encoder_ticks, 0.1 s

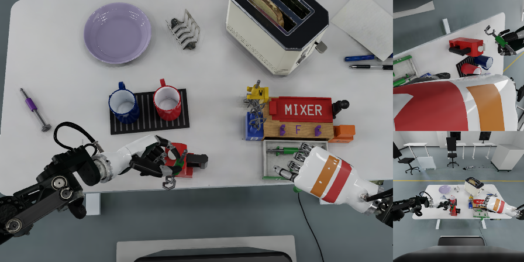R joints 1 -71 63 125 -128 -22 12, 291 -136 295, 18 61 -77, 20 75 63, 25, tips -50 108 195, -57 155 213, -55 106 159, -75 108 152, -96 111 146. L joints -55 52 -19 -113 20 0 28, 316 64 257, -12 -99 -2, 72 -7 -69, 17, tips 35 116 188, 39 167 196, 42 129 142, 58 138 132, 77 146 123. Camera 166 35 1075, 26 -1 -97, -3 -100 0
2055,1245,2769,3472,592,1801,2184,25,-50,108,195,-57,155,213,-55,106,159,-75,108,152,-96,111,146,1418,2645,1834,768,2275,2047,2372,17,35,116,188,39,167,196,42,129,142,58,138,132,77,146,123

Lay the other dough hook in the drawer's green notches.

2136,1274,2765,3456,593,1844,2251,31,-50,108,195,-57,155,213,-55,106,159,-75,108,152,-96,111,146,1398,2593,1839,843,2177,1989,2356,0,35,116,188,39,168,196,42,129,142,58,138,132,77,146,123
